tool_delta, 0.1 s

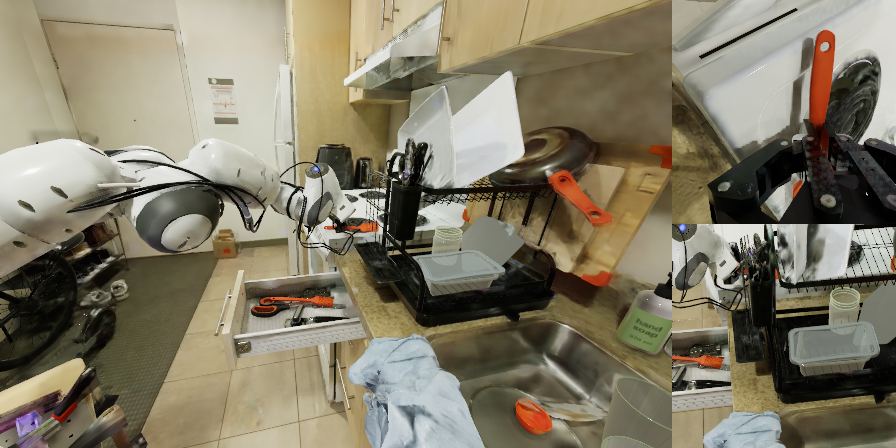R 36 365 929, 26 74 62, 4 -65 76, 10. Camera 432, 0 35 93, 100 -1 0

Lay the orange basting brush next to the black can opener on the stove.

R500500500500500500518
